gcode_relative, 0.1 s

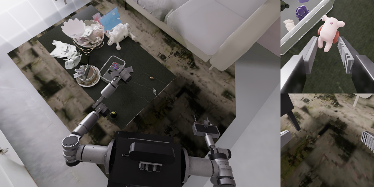R 320 -412 115, 79 -3 -61, -2 -100 2, 92. L 622 235 134, 42 6 -91, 36 -93 10, 26. Camera 60 49 1223, 34 2 -94, 11 -99 2

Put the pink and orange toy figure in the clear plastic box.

T2 G91 G1 X12.9 Y22.6 Z0.3 A-0.3 B-1.4 C-0.3 S0.0
